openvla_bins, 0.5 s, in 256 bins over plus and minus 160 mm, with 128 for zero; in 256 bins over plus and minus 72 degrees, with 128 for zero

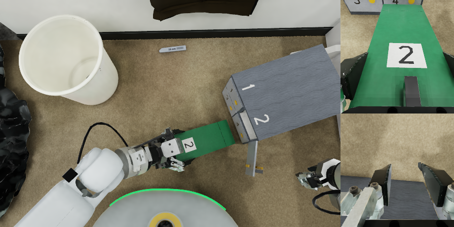R 376 166 625, 7 19 98, -92 40 -1, 40. L 59 100 705, 73 -10 68, 32 93 -20, 88. Camera 860, -7 -19 -98

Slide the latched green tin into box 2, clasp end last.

128 128 128 128 128 128 101 126 132 146 127 131 127 195
